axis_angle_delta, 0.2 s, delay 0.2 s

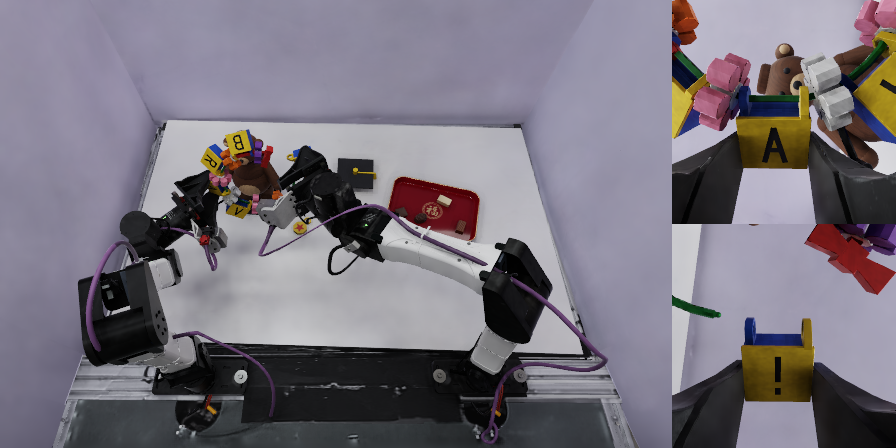R 374 70 293, 81 54 -22, 13 21 97, 42. L 370 280 222, 67 -74 7, -12 -19 -97, 43. Camera -172 12 949, 52 0 -86, -1 -100 0

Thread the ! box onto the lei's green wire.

right position: -0.1 0.3 -1.0; rotation: 0.94 0.05 -0.35 3.7; gripper: 3.2
left position: -0.1 -0.1 0.1; rotation: 0.32 0.04 -0.95 0.1; gripper: 0.0
